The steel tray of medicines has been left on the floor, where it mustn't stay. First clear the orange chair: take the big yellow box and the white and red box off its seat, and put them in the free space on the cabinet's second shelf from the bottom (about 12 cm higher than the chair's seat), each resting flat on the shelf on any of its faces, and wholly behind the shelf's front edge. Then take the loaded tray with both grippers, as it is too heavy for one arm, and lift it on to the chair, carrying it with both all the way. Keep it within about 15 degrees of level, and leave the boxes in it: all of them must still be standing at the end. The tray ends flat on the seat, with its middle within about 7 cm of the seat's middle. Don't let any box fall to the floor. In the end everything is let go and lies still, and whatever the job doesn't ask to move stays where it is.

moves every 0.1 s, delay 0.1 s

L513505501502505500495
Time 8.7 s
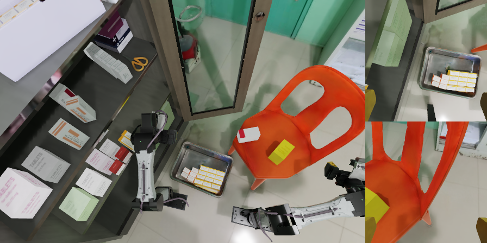C566 R640738299522555580597496476094 L452740342514588545597497477094

L525511503504510499495
L534515503506513498500
L537514501507514498500
L538512499507514497500
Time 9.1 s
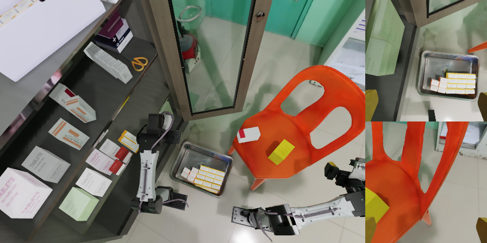C566 R640738299522555580597496476094 L460745344519586547594498467090

L539512499507515496500
L538513500506515496500
L539514499505515496500
L539514499505515496500
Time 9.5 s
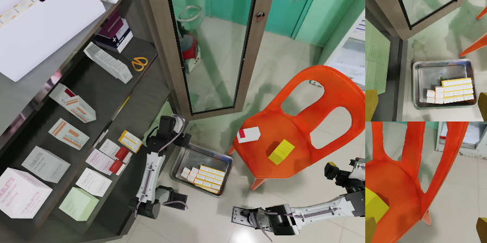C566 R640738299522555580597496476094 L473750345529582550588498452090

L540513499506516495500
L539512499506516495500
L539513498506517495500
L540514498505517495500
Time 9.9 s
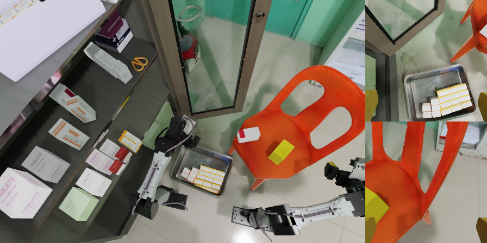C566 R640738299522555580597496476094 L485756346540577550579499439090

L540516498504517495500
L541518499503517495500
L540520499502518495500
L540520498502518495500
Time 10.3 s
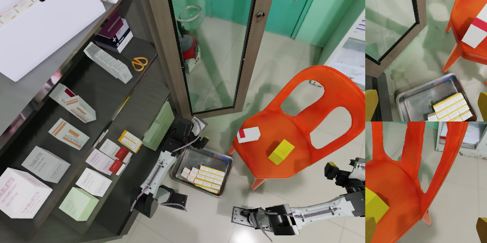C566 R640738299522555580597496476094 L497760347553570548568499426090

L541519498502518495500
L542519497502518495500
L542520497502518495500
L541520496502518494500
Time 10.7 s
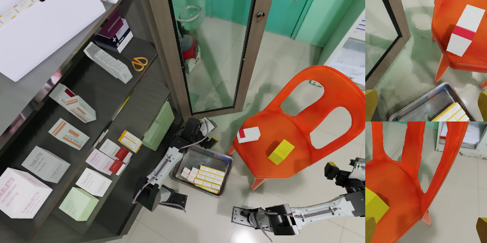C566 R640738299522555580597496476094 L510766349564565541554500416090

L540520496501519494500
L540520495501519494500
L541519495501519494500
L529512494501514496500
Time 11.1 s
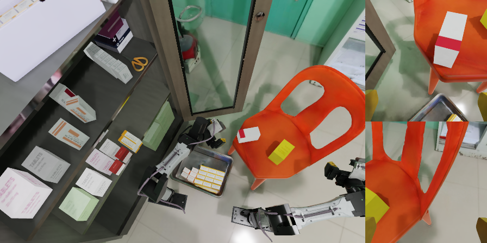C566 R640738299522555580597496476094 L522772350574560532540499408090

L526509495500513495500
L527503498502513494500
L529504499502513494500
L523498499502510495500
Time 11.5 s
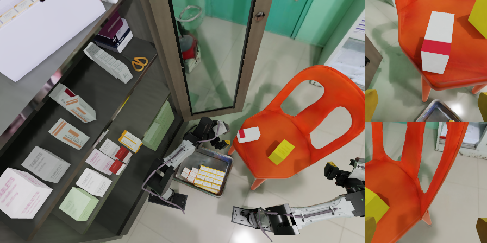C566 R640738299522555580597496476094 L529779349579558522529497404090

L522491501503509494500
L521487503504508494500
L521490503504508494500
L519492502503507495500
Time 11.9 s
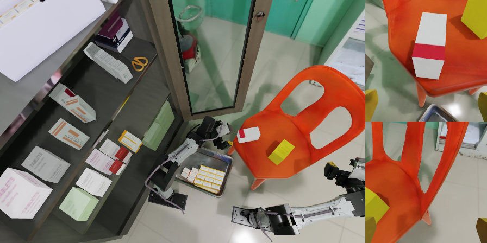C566 R640738299522555580597496476094 L533781349581556517523497403090

L518492502503507495500
L518490502503507495500
L518490502503507495500
L517490502503506495500
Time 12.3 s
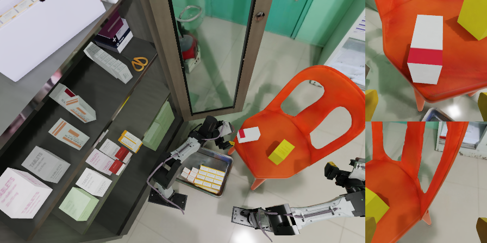C566 R640738299522555580597496476094 L536782349583554514519497402090

L514490502503505495500
L512489502503504496500
L510489502503504496500
L510489502503503497500
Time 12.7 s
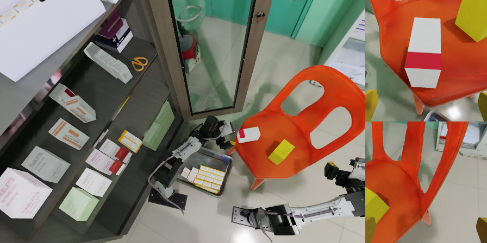C566 R640738299522555580597496476094 L537783349584553512516497401090

L509489502502503497500
L509489502502503497500
L509489502502503497500
L509490502502503497500
L509490502502503497500
L507492501502502498500
L506493501502502498500
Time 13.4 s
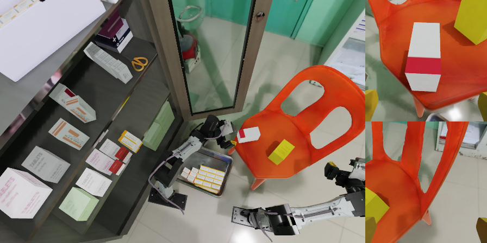C566 R640738299522555580597496476094 L538781349585552512515497401090

L505494501502502498500
L505494501502502498500
L505494501
L505494501
L505494501
L505494502
L503496501
L502498500
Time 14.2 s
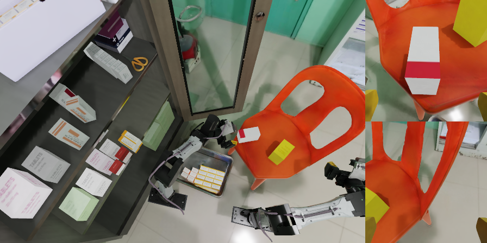C566 R640738299522555580597496476094 L539780350585551511514498401090

hold
hold
L510507503
L520514507
L527521507499501501500
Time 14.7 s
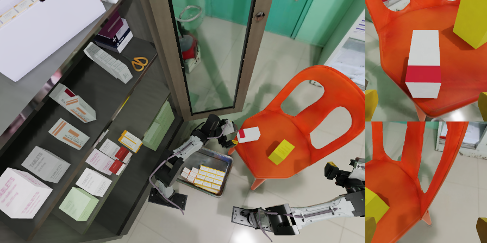C566 R640738299522555580597496476094 L542781350586549511512500401090

L529523506
L518514506
L516510506499497501500
L516508508499496500500
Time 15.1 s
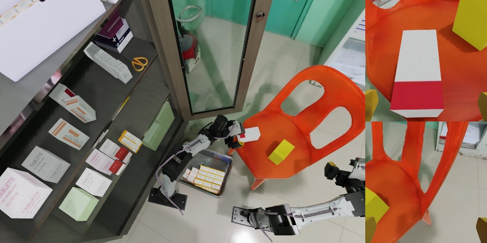C566 R640738299522555580597496476094 L550788351586550507509499400090

L518510508499496500500
L511511505498496501500
L508510505498496502500
L508506506499496501500
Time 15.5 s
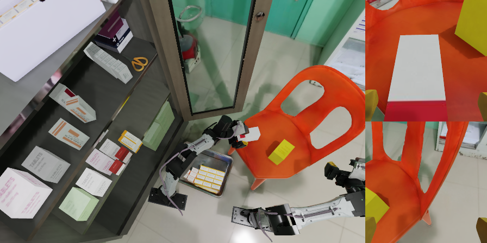C566 R640738299522555580597496476094 L556790351586550507509499400090

L509505506500496501500
L508507505499497501500
L507507505499497501500
L506507506499497501500
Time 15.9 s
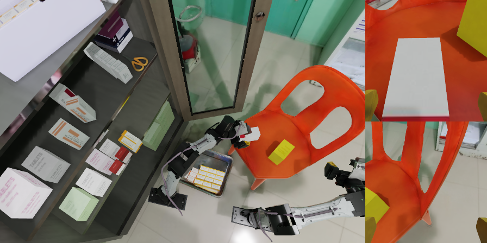C566 R640738299522555580597496476094 L559792352586550508509499400090

L506506506499497501500
L505505505500497501500
L502504504500497501500
L501503504499497501500
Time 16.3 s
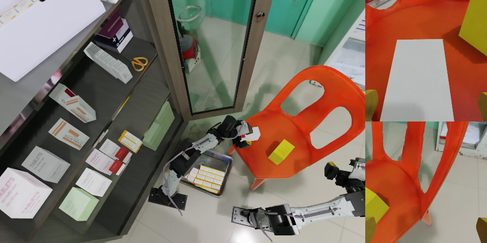C566 R640738299522555580597496476094 L561793352586550508509499400090

L500502504499496501500
L499502504499496501500
L499503504499497501500
L499503504499497501500
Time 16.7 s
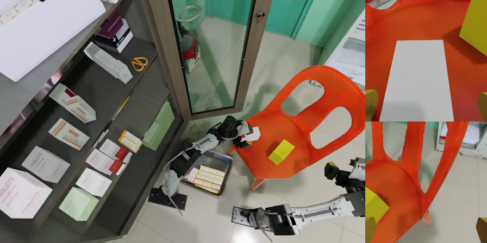C566 R640738299522555580597496476094 L561793353586550508510499400090

L499502504
L499502504
L499502504
L499502504
L499502504
L499502503
L499502502
L499502501
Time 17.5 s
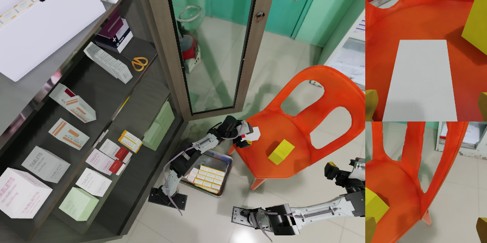C566 R640738299522555580597496476094 L561793353586551509512499401090

hold
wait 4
L499501500500500500494
L499501500500500500494
L499501500500500500488
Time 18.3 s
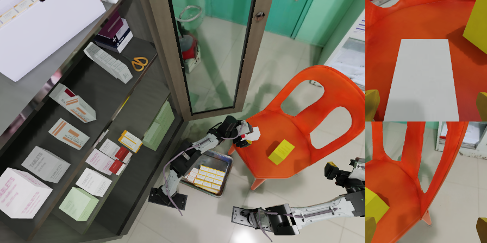C566 R640738299522555580597496476094 L561793353586551510512499401085

L499501500500500500488
L499501500500500500488
L499502500500500500488
L499502499500500500488
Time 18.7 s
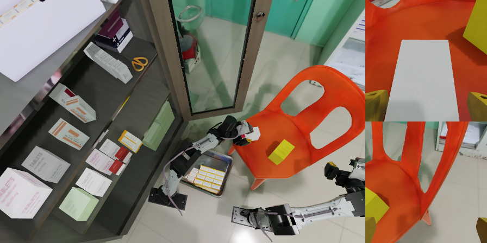C566 R640738299522555580597496476094 L561793354586550510512499401067

L499502499500500500488
L498503499499500501488
L498504499499500501488
L498503498499500501488
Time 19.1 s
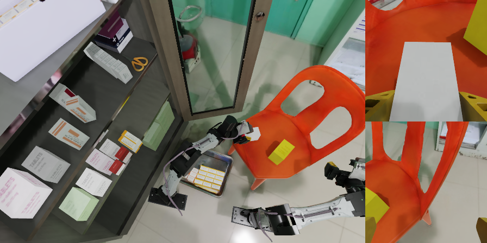C566 R640738299522555580597496476094 L561793354586550511512500401049

L498503498499500501488
L498504498499500501488
L498503498499500501488
L498504498499500501494
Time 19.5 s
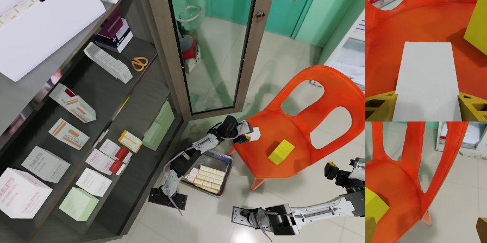C566 R640738299522555580597496476094 L561793354586550511512500401044

L498504498499500501494
L496491497499500501494
L493479495499500501504
L491466493
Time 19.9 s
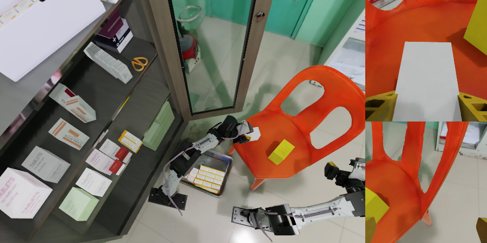C566 R640738299522555580597496476094 L561793354586550510513499401044

L490455493
L494456497502500497500
L499458500505501495500
L501463501505501495500
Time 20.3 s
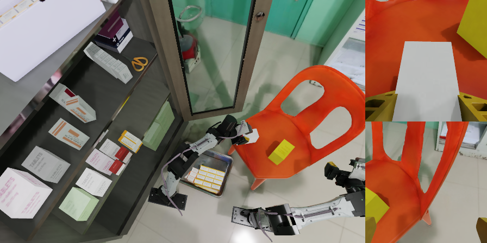C566 R640738299522555580597496476094 L558790351583555508513495401044

L501467501505501495500
L501467502505501495500
L501466502505501495500
L501466502505501495500
L502466501505501495500
L502467501505501495500
L501467501505501495500
L501467502505501495500
L501467502505501495500
L501467501505501495500
L501467501505501495500
L501467501505501495500
L501467501505501495500
L501467502505501495500
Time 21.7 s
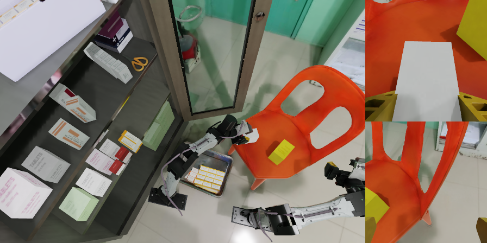C566 R640738299522555580597496476094 L558789351583555508513495401044

L502470501504501495500
L502479501503501496500
L500489499
L500493499
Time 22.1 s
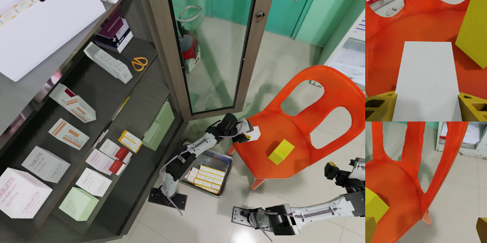C566 R640738299522555580597496476094 L559783352585552510513498401044

L500493498
L500493498
L500493498
L500493498
L487490500501494499500
L473487502501487499500
L461488503500481500500
L454495507498477501500
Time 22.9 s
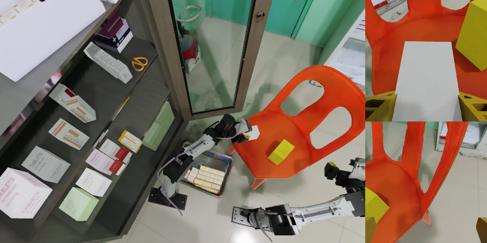C566 R640738299522555580597496476094 L556778351586549515517500402044

L451504511497474502500
L449508512496473503500
L449508511496473503500
L449505512497473503500
